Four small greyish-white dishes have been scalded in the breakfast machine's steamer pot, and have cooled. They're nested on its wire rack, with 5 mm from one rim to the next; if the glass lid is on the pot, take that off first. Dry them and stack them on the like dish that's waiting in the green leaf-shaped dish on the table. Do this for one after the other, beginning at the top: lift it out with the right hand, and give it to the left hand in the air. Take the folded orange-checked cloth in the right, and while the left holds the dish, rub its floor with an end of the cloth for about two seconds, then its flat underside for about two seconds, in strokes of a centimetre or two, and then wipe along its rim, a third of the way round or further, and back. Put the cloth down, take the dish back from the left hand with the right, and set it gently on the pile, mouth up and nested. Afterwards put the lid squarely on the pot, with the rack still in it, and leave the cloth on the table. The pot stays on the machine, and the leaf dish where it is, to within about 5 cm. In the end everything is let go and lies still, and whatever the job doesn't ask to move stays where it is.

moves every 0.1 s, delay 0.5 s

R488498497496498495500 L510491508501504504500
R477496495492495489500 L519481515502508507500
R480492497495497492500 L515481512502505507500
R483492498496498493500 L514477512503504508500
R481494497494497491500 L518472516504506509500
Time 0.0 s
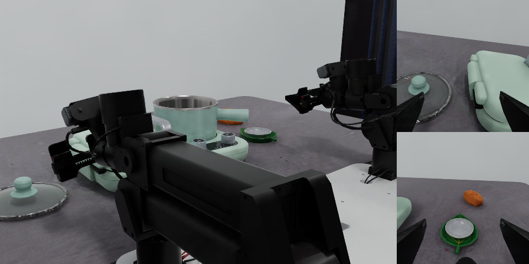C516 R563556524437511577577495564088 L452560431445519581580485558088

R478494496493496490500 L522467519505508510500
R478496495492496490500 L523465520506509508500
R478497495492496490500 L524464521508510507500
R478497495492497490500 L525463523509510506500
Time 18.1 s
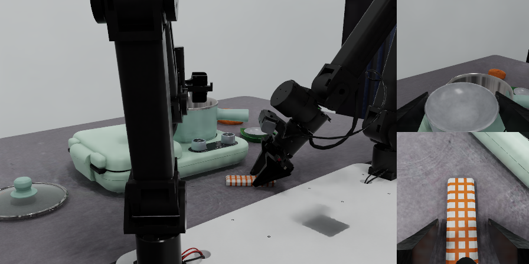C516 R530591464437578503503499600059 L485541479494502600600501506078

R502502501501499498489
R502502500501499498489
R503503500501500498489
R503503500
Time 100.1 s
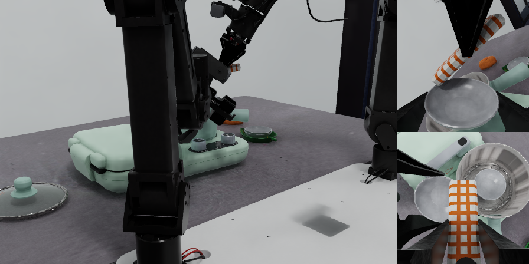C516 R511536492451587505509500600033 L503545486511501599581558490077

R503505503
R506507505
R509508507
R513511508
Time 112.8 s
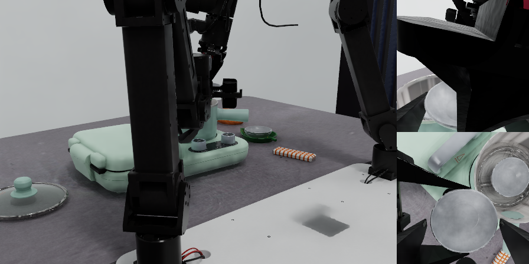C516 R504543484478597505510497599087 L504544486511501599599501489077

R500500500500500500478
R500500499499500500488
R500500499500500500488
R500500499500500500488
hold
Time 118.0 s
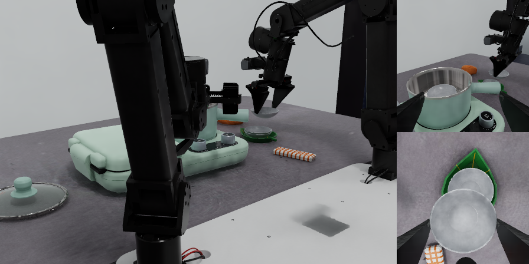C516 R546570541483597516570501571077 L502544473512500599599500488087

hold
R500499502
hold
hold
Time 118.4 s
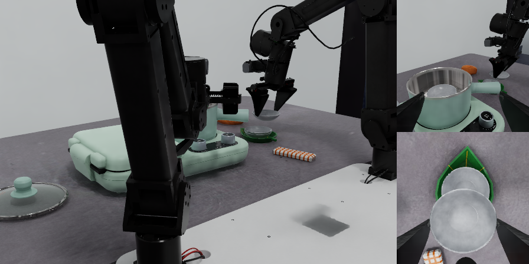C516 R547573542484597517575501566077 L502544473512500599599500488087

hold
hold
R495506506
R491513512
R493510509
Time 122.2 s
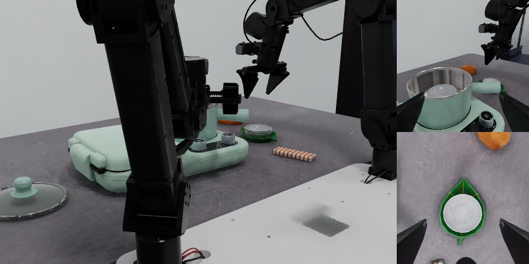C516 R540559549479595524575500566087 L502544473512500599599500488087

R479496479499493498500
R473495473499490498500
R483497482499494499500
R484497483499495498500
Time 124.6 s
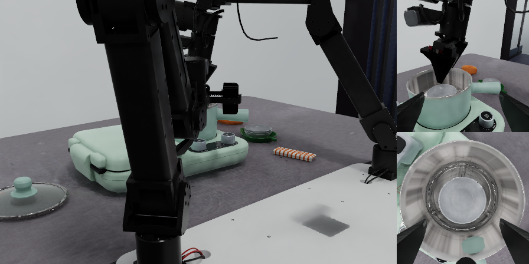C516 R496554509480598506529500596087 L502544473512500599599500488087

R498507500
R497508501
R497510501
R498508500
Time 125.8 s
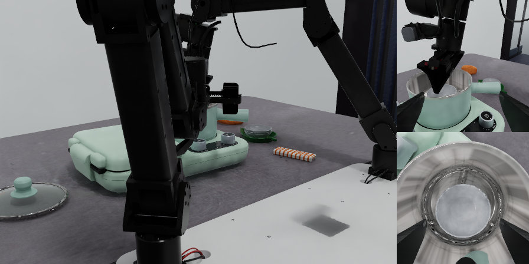C516 R494561510481598506529500596087 L502544473512500599599500488087

hold
R499505500
R498509501
R498507501
R498506500
R498506500
R498505500
R498505501
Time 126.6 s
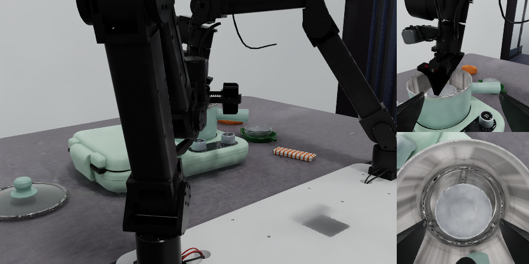C516 R494562510481598506529500596087 L502544473512500599599500488087

R499506500
R499505500
R498503500
hold
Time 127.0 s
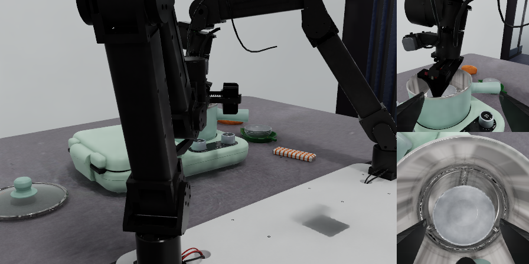C516 R493565510481598505529500596087 L502544473512500599599500488087

hold
hold
hold
hold
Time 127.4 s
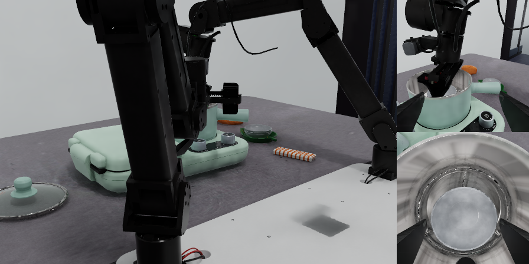C516 R493567510481598506529500596087 L502544473512500599599500488087

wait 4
R500500500500500499478
R500500500500500499478
R501499500500500499488
R502499500500500499488
R501500500500500500488
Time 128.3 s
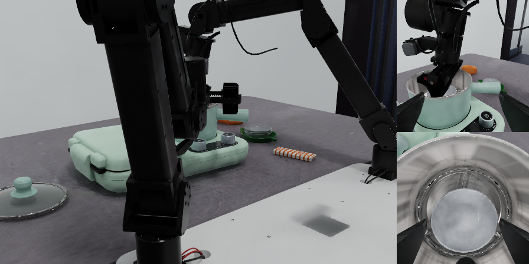C516 R493567510481598506529500596087 L502544473512500599599500488087

hold
hold
hold
hold
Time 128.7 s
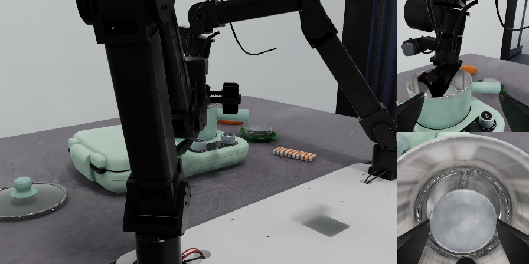C516 R493567510482598505529500596078 L502544473512500599599500488087

R501487500
R503475499
R507459498
R512451497500499499490
R522456490499496498490
R532467483499493497490
R524481471499492498490
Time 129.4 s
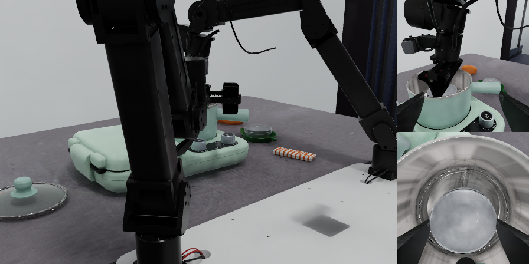C516 R493565510481598506529500596078 L502544473512500599599500488087

R511490464500492500490
R503499470500494500490
R501500477500496500490
R500498480500497501490
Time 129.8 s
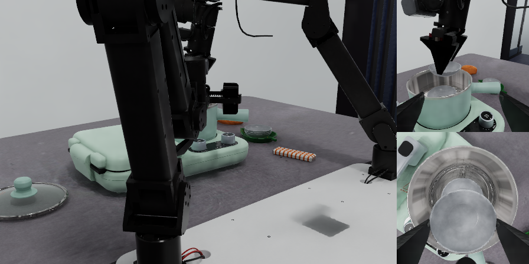C516 R498548509481598505527500596077 L502544473512500599599500488087

R500498481500497501490
R500499487
R500499491
R500498491500499501490
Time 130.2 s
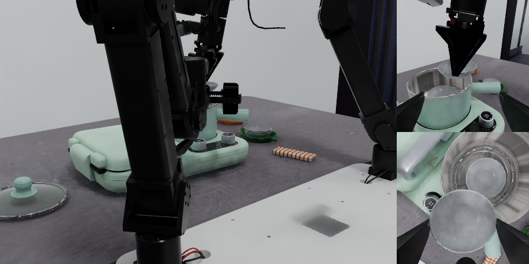C516 R503545497482598503517500599077 L502544473512500599599500488087

R499498490
R499498492
R500498493501499501490
R500498493
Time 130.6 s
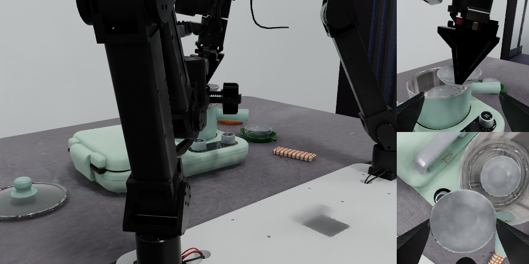C516 R503545490482598501513501599077 L502544473512500599599500488087

R500498493
R500498495500499501490
R500498498
R499498500
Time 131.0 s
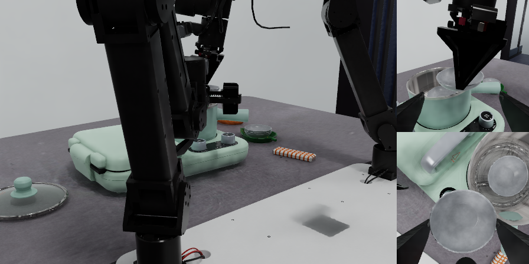C516 R503545487482598501511501599077 L502544473512500599599500488087

hold
hold
hold
L501500511499500500500
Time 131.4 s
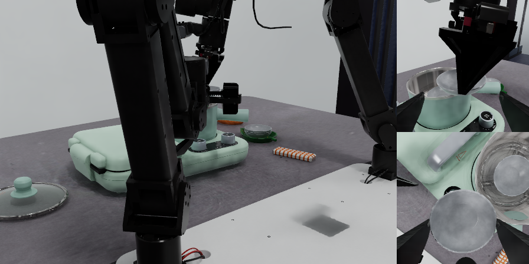C516 R503545485482598501510501600077 L502544473512500599599500488087

L502499521498500499500
L502497523
L501497514
L501497512
L501495513
L501495513501501499500
L501495511
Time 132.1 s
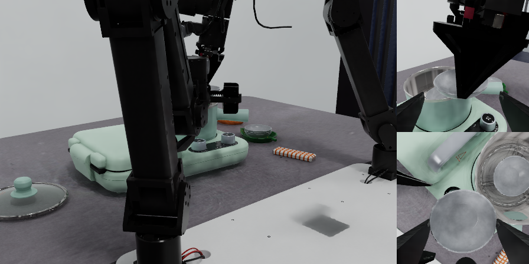C516 R503545485482598501510501600077 L502545477511503599599500489087

L501496510
L501496506
L500496506
L500496508500500499500
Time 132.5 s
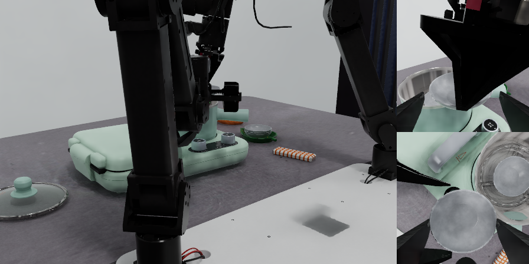C516 R503544485481598501510501600077 L503546482511504599599500489087

L500496509
L501497506
L500498503
L500498502500500500478
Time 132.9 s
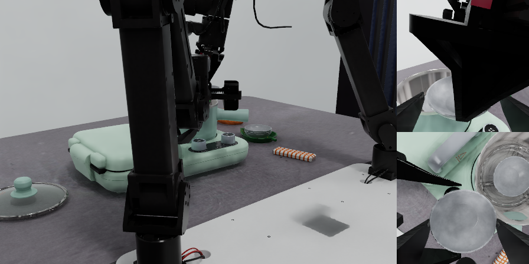C516 R503544485481598501510501600077 L503546484512504599599500488087

L500497502501500500478
L500497502501500500488
L500497502501500500489
L500497502501500500489
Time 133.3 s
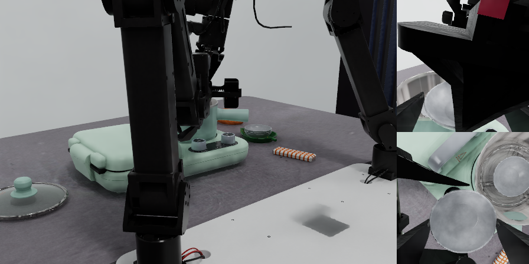C516 R503544485481598501510501600077 L503545486512504599599499488087

L500497501
L500498501
hold
hold
hold
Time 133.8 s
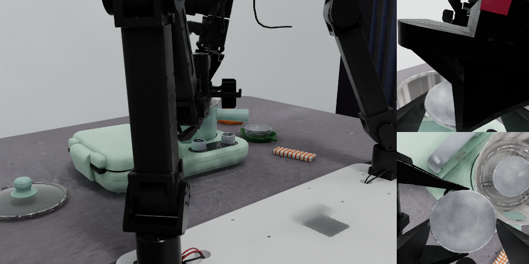C516 R503544485481598501510501600077 L503545487512504599599499489077

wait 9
R500500499500500500514
R500500499500500500511
R500500499500500500508
R501501502 L500502499
R501501502 L500502499
R501501502 L500503499
R508488503501502501492 L500503499
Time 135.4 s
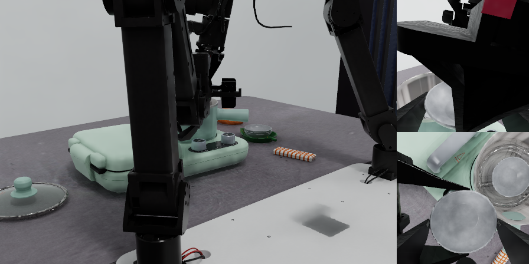C516 R503544485481598502509500600083 L503545487512504599599499489077

R515476505501503503492 L500503499
R527483508502504506495 L499504500
R534497511502505509500 L499504500
R532506514503506511500 L499503500
R528508514503507512500
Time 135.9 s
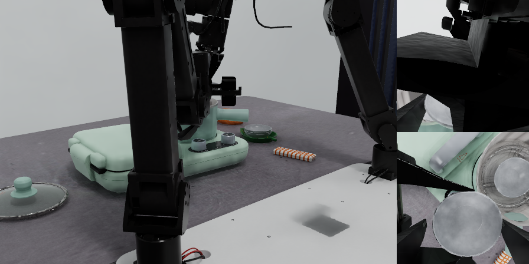C516 R503544484481598501509501600086 L503544487512503599599499488077

R534511516505507509500 L497499500
R532511516505507510500 L499498500
R518505512504505509500
R517507511503506508478
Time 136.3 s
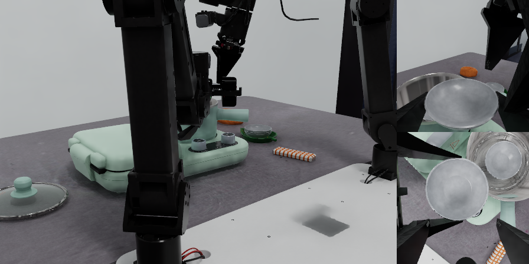C516 R514540486472596503514501599079 L504545487513503599599499487077

R523513512503507507478
R530515514504509508489
R518508511504506506500
R517510510504507505500
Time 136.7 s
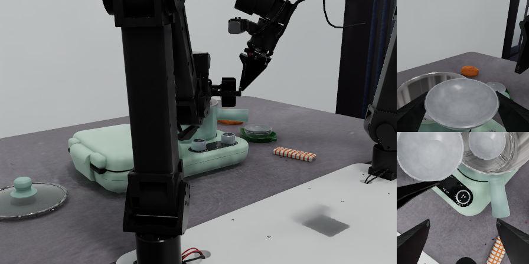C516 R527545491461592508522501598079 L503545487511503599599499489077

R522515511504508505500
R529520513504510505500
R518510510503507505500
R518512510503507504500
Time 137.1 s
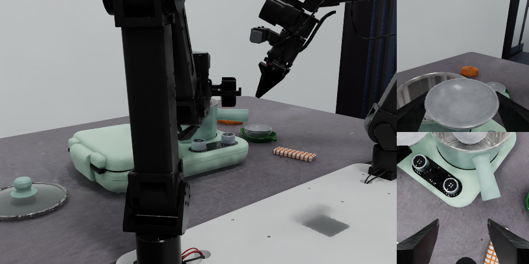C516 R537550494455588513529501596058 L503545487511503599599499489077

R522515511504509505500
R528519512504510505500
R518511510504507504500
R517513510503507504500
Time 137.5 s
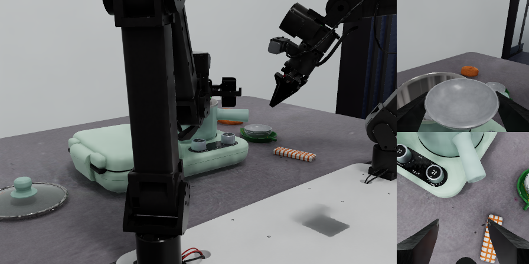C516 R546556496451585520538500593058 L503545487511503599599499489077

R521518511504508505500
R524522510504508504500
R515523509503505504500
R508522509503503503500
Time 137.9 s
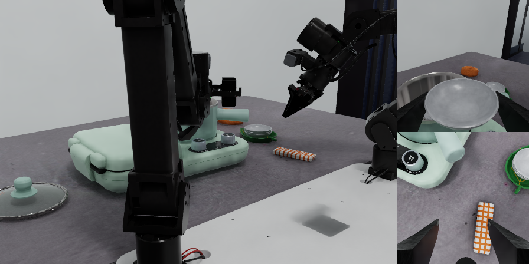C516 R555563499450582527547500588058 L503545487511503599599499489077

R503518508503502503500
R501509506503501503500
R498507505503500502500
R497508505
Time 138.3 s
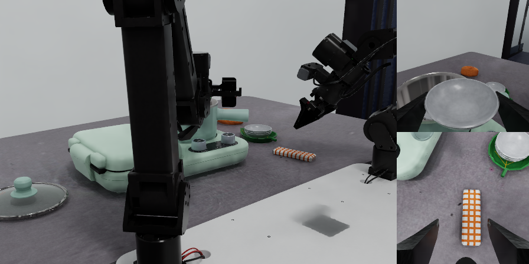C516 R563572502450579534557500582058 L503545487511503599599499489077

R498508505
R498506504
R497505504
R498502504
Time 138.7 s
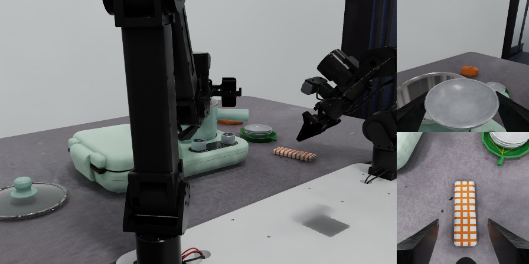C516 R565579504449578537559501581058 L503545487511503599599499489077

R498502504
R498504503
R498505503
R498501503
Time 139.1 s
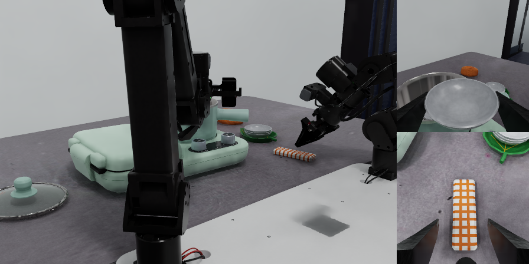C516 R564583505449578537559501581058 L503545487511503599599499489077

R498499503
R499498503
R500498503
R500498502
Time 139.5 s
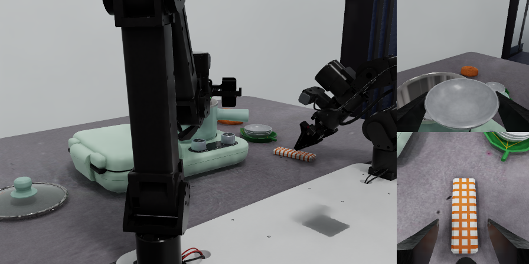C516 R564585505449578537559501581058 L503545487511503599599499489077

R499498502
R500498502
hold
hold
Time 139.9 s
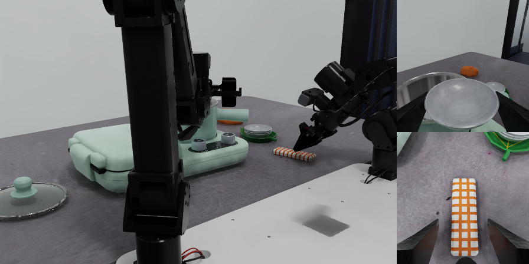C516 R563586506448577537559501581058 L503545487511503599599499489077

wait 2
R498506502
R497510503
R496510504
R496505504
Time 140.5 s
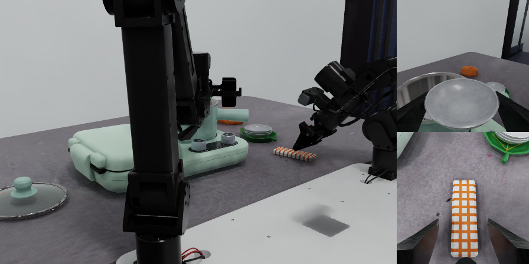C516 R563585506448577538559500581058 L503545487511503599599499489077

R496504503
R497505502
R497506502
R497504502
R497504502
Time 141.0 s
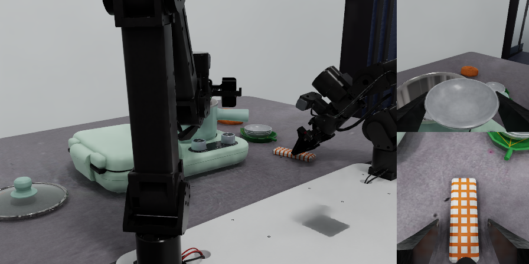C516 R562589507449577538559500581058 L503545487511503599599499489077

R497504502
R498503501500500501463
R499501501500500501463
R500500500500500500477
